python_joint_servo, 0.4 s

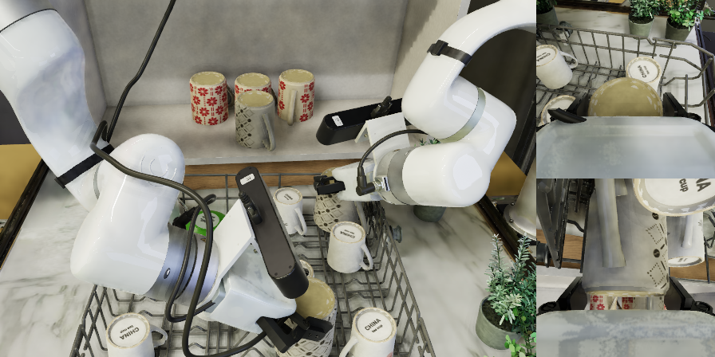R joints 26 1 -36 -64 64 141, 19 -139 122, 77 28 -57, -35 94 -1, 79. L joints -29 22 -64 101 32 -127, -240 -48 114, 14 -80 -58, -99 -17 -1, 80. Camera -619 48 601, 80 -8 -59, -9 -100 1
right.servo_j([0.458, 0.019, -0.622, -1.124, 1.125, 2.467])
right.gripper.move(0.079)
left.servo_j([-0.505, 0.389, -1.120, 1.766, 0.551, -2.222])
left.gripper.move(0.080)

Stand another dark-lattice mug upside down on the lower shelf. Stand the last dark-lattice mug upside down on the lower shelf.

right.servo_j([0.479, -0.210, -0.650, -1.027, 1.255, 2.243])
right.gripper.move(0.060)
left.servo_j([-0.500, 0.188, -1.040, 1.495, 0.637, -2.013])
left.gripper.move(0.060)
